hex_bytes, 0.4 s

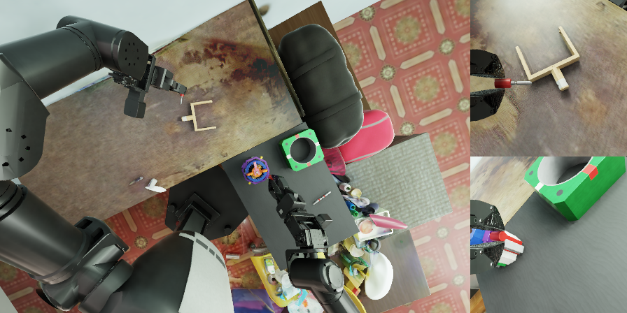R 143 732 -163, -28 82 49, -40 36 -84, 14. L -194 733 162, 27 96 -7, -91 28 31, 13. Camera 819, 0 99 -11, 100 0 0

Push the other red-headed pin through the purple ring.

800800800800800800FFF7E56C87FB8937D977EFFF
